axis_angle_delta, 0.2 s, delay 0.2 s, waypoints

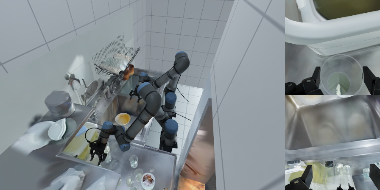R 387 -115 542, 27 67 -69, -93 38 0, 88. L 568 540 499, 25 62 -74, 93 -37 1, 67. Camera 145 985 1604, 10 -75 -66, -99 -13 0

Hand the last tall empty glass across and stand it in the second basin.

right position: -0.1 0.1 0.0; rotation: -0.12 -0.19 0.98 0.1; gripper: 8.7
left position: 0.0 -0.3 1.1; rotation: 0.08 0.39 -0.92 0.5; gripper: 2.6
